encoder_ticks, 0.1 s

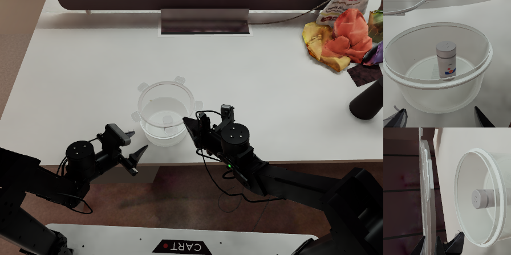R joints 40 92 38 41 -7 87, 345 -3 153, 67 70 -25, -17 -18 -97, 9. L joints -14 96 14 65 27 9, 322 144 68, 71 -65 -28, -68 -74 1, 61. Camera -35 -19 793, 50 0 -87, 4 -100 2
2507,3095,2478,2512,1969,3041,9,1890,3135,2204,2783,2356,2148,61

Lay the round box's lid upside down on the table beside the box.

2507,3095,2478,2513,1969,3041,0,1890,3135,2204,2783,2356,2148,60
